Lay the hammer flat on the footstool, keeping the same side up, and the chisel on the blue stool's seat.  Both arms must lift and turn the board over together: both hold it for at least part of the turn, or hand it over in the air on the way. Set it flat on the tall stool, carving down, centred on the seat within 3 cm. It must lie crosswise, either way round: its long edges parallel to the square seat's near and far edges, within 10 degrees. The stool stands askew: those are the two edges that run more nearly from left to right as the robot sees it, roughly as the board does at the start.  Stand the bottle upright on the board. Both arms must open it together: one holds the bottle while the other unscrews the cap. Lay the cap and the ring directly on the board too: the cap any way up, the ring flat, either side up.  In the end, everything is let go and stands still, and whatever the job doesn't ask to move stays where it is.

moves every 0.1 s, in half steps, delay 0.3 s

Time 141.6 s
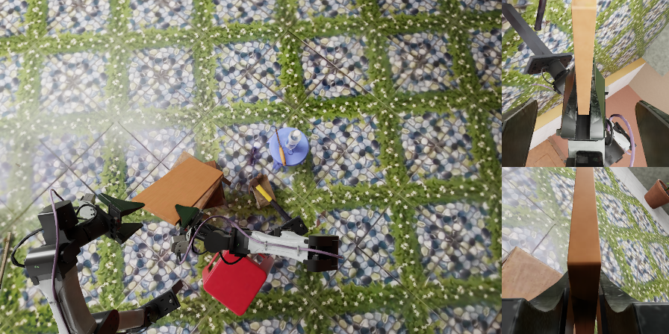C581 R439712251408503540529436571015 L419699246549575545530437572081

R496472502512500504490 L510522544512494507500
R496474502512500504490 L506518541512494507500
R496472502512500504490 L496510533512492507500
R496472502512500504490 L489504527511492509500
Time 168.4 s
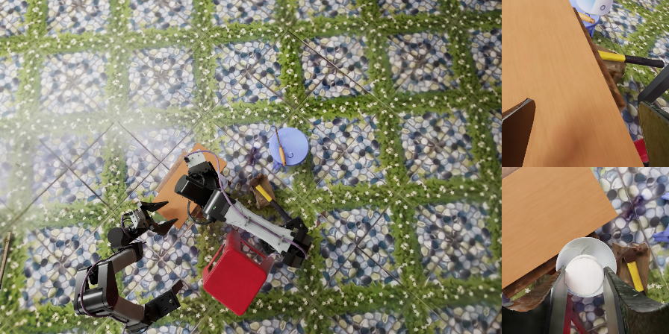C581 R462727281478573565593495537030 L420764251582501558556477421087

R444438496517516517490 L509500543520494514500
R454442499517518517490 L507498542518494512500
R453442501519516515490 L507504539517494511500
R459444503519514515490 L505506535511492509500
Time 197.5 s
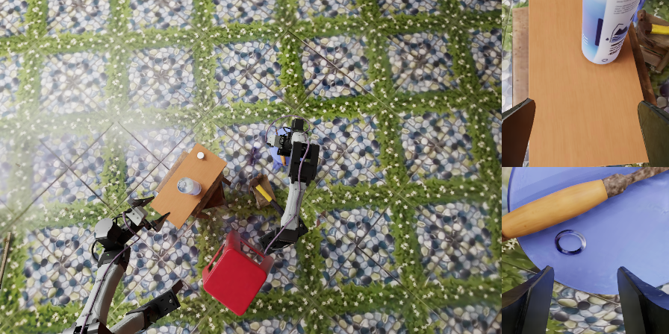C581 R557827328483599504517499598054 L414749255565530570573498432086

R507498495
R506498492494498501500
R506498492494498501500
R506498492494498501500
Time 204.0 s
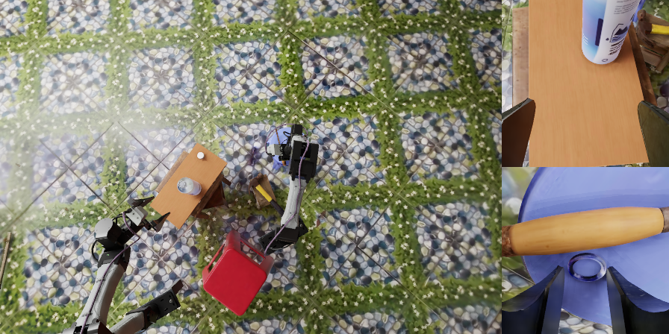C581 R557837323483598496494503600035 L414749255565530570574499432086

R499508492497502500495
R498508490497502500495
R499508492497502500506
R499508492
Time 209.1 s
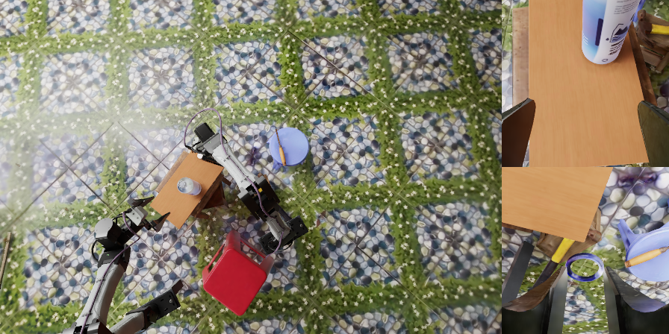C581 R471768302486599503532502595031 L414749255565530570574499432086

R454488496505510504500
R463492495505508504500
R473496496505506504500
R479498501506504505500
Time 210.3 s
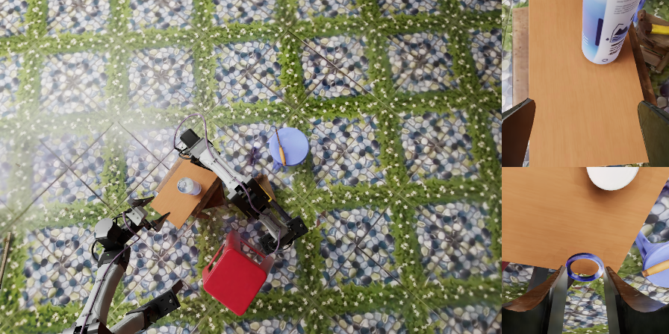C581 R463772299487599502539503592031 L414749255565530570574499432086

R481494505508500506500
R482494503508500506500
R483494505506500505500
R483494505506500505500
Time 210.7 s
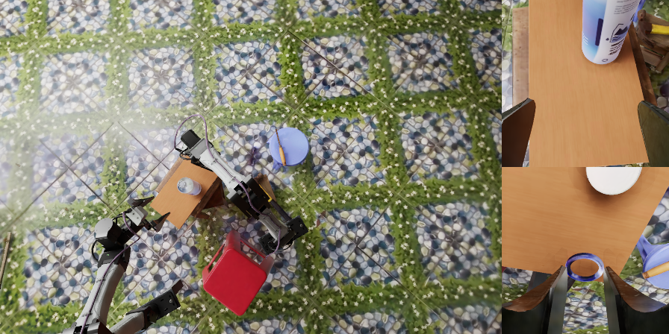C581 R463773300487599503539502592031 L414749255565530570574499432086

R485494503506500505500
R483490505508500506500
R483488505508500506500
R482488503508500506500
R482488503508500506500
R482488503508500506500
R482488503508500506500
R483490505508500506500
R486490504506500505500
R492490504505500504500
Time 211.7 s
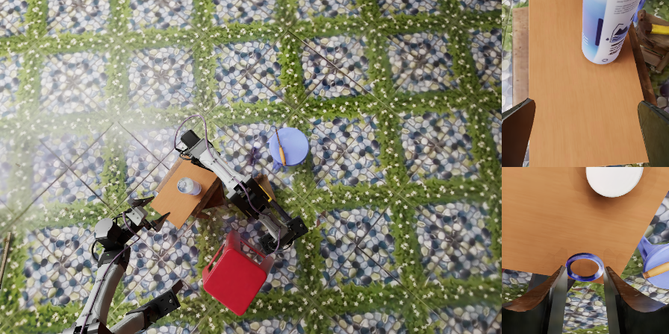C581 R463774299488599503539502592031 L414749255565530570574499432086

R495490503
R495490503
R495488503
R495490503
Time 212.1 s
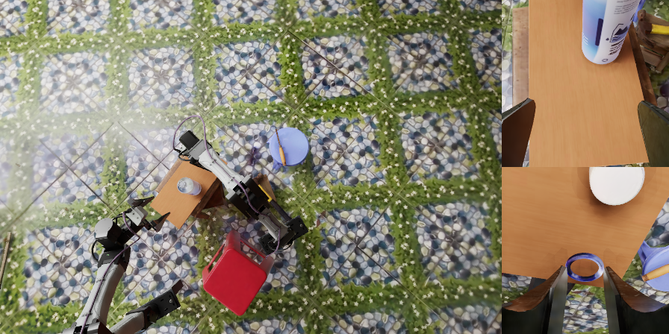C581 R461774300487599504539501592031 L414749255565530570574499432086

R495490503
R495490503
R495490503
R495490503
R495490503
R496490502
R497490500
R497490500
R497490500
R497494500
R499496502
R499500502
R500504500
R500506500
R500506500
R500506500
R500508500
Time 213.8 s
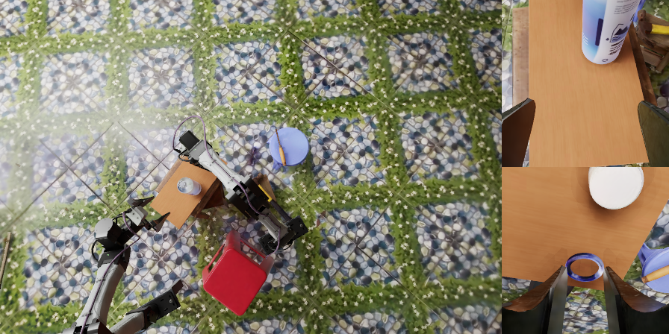C581 R461775300486599505539501592031 L414749255565530570574499432086

R500510500
R500510500
R500510500
R500510500
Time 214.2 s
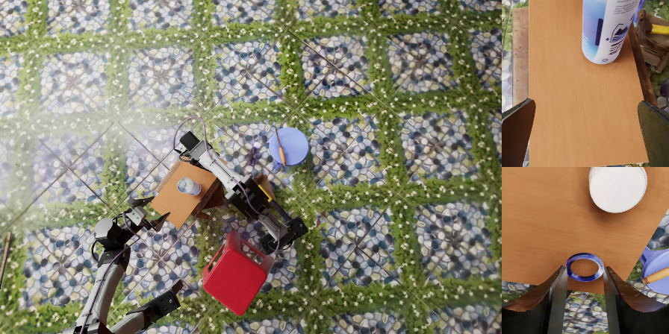C581 R461776300486599505539501592031 L414749255565530570574499432086

R500512500
R500500500
hold
hold
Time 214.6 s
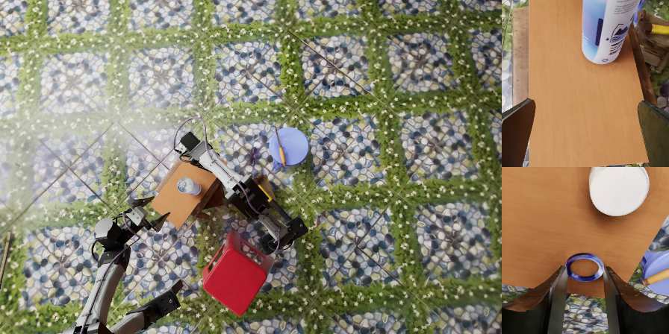C581 R461777300486599505539501592031 L414749255565530570574499432086

hold
R500496500500500500514
R500492500
R500488500
R499482502500500500494
R499474502502500501506
R499466502502500501508
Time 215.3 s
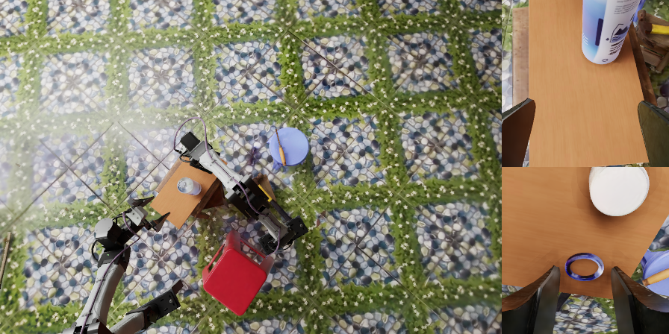C581 R461777300486599505539501592044 L414749255565530570574499432086

R502450501502500504508
R504436501503500505500
R516416500506500515500
R527394501510500523500
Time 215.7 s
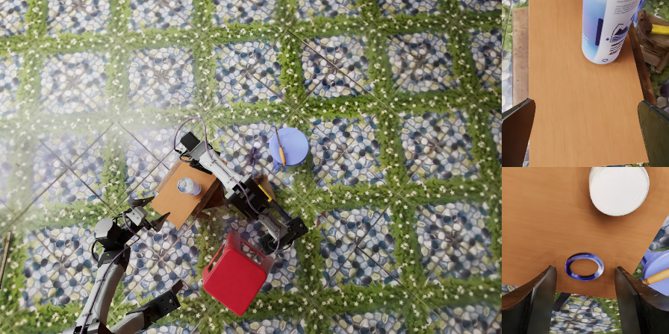C581 R461777300486599505539501592050 L414749255565530570574499432086

R542382498515500533500
R550384502517498542500
R549398503517496545500
R539404506519494549500
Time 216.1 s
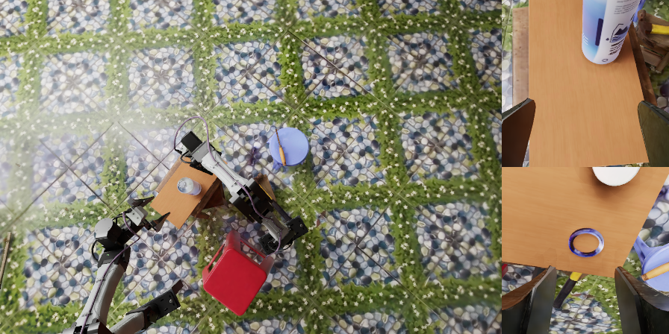C581 R464769298483598508540500592050 L414749255565530570574499432086

R522418508517492545500
R513426506517490539500
R498446509512488530500
R491464505509490520500
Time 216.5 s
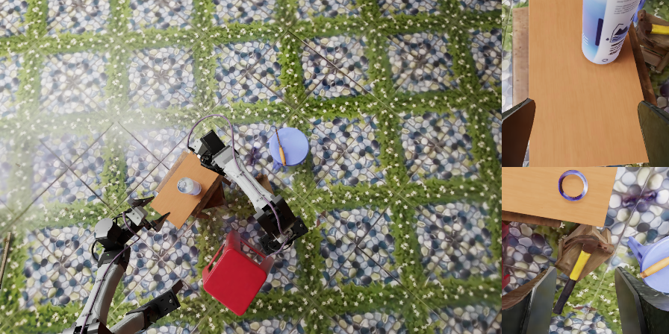C581 R476754297465592516543501590050 L414749255565530570574499432086

R488476506506490515500
R489478504506492512500
R491478505506492512500
R491478505507494511500
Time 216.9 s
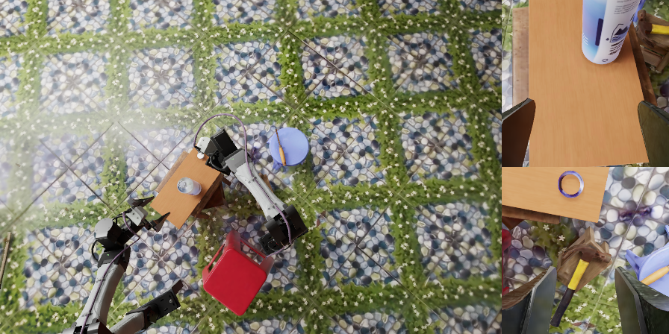C581 R477750298457589518542501591050 L414749255565530570574499432086

R493478505507494511500
R493478505507494511500
R493478505505494509500
R493476505507494511500
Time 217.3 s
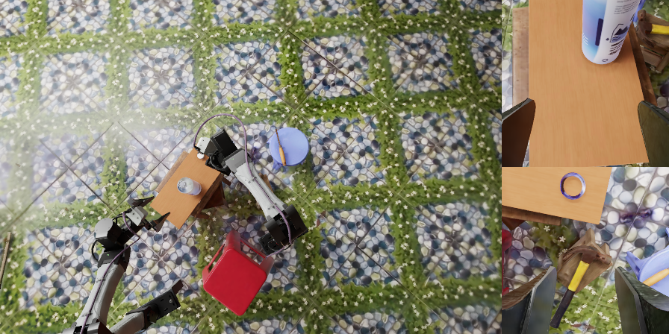C581 R476750298457588518541502591050 L414749255565530570574499432086

R493476505507494511500
R493476505507494511500
R493476505507494511500
R493476505507494511500
R493478505505496509500
R496484505503498505500
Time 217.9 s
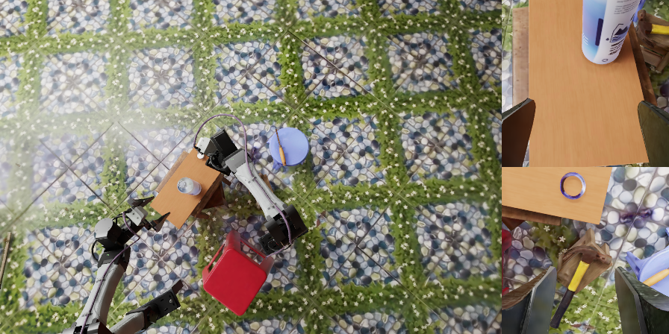C581 R476750297456588518540502591050 L414749255565530570574499432086

R497492503
R497496503
R497496503
R497496503
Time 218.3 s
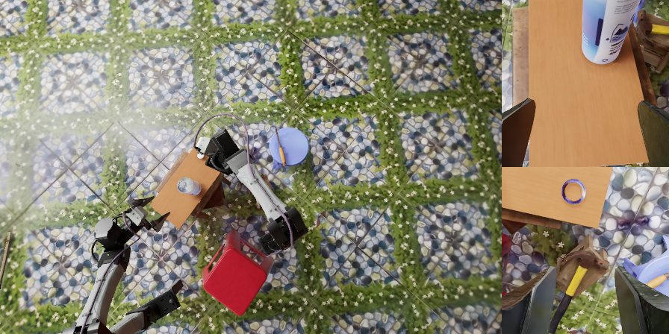C581 R476748298453586519539501592050 L414749255565530570574499432086

R497496503
R497496503
R497496503
R497496503
R497496503
R497496503
R499496502
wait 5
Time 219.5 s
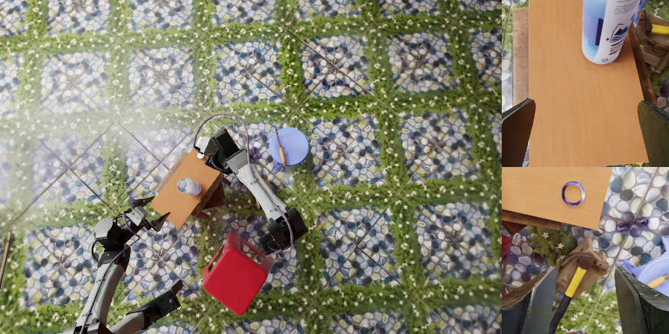C581 R475747298452586519539501592050 L414749255565530570574499432086

hold
hold
hold
hold
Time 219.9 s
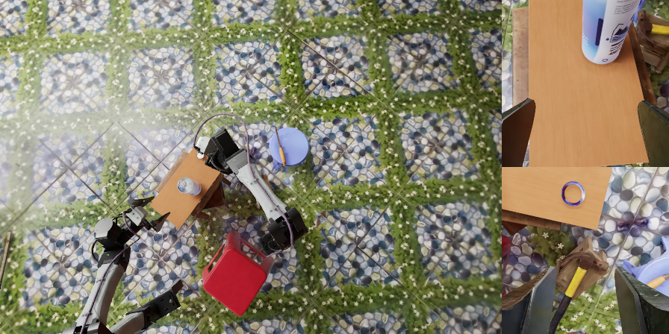C581 R475747298452586519539501592050 L414749255565530570574499432086

done
